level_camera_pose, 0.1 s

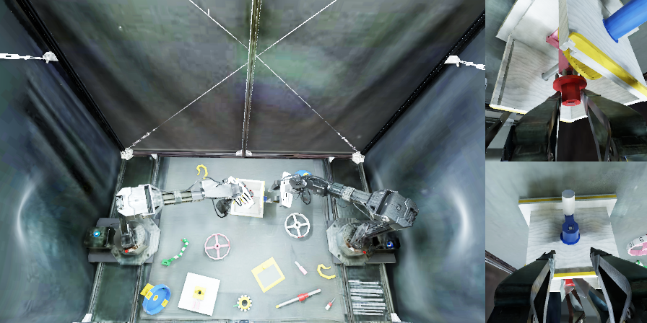R 162 1125 411, -51 86 4, -11 -2 -99, 35. L 67 1118 420, 38 88 29, -63 2 78, 19. Camera 1236, 3 89 46, 100 -3 0
R540781353449586504489498401035 L517780355538588529437502578019

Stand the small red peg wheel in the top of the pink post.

R540781353450586504490498401036 L517781355538588529437501578006
